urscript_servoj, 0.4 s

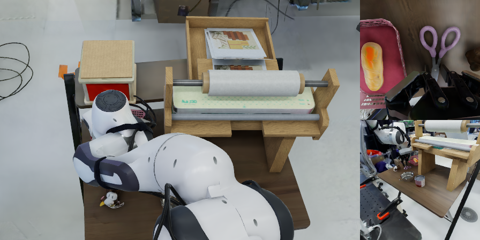R joints 10 67 18 -73 -19 141 -49, 671 318 13, 4 10 -99, -99 17 -2, 29. Camera 136 190 1093, 54 -7 -84, -4 -100 6
servoj([0.1776, 1.1626, 0.3206, -1.2817, -0.3366, 2.4658, -0.8530])
rq_move(169)

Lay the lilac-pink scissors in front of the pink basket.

servoj([0.1774, 1.1630, 0.3192, -1.2824, -0.3369, 2.4719, -0.8395])
rq_move(170)
